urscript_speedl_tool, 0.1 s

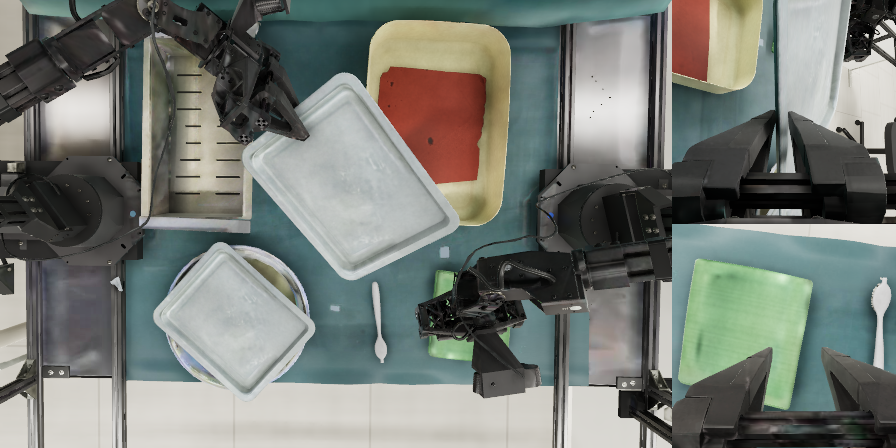R 190 717 -193, 3 83 -55, -99 -4 -10, 37. L -51 564 110, 69 53 -48, 2 -69 -73, 7. Camera 859, -1 100 -2, 100 1 0

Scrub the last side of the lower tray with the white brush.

speedl(in_tool([0.002, -0.167, -0.042, -0.02, 0.12, 0.11]), a=5) # right
rq_move(97) # right
speedl(in_tool([-0.217, 0.081, 0.137, -0.68, -1.34, 0.12]), a=5) # left
rq_move(255) # left
